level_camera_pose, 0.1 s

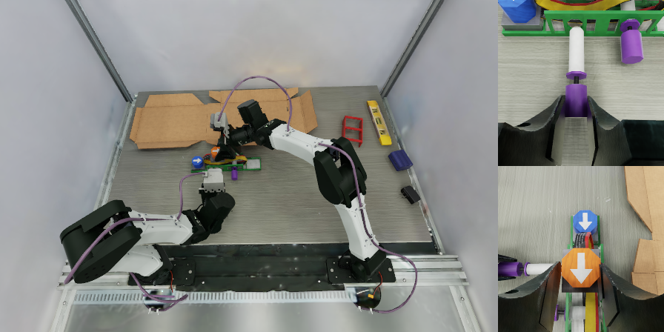R -120 747 490, -90 43 -5, -4 4 100, 38. L -126 815 370, -4 42 91, 100 2 4, 22. Camera 853, -1 87 50, 100 2 0
R470687372410543495496504600038 L469704342496542591600502504022

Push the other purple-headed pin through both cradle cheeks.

R470688372410543495496504600000 L468704343496542591600501505000
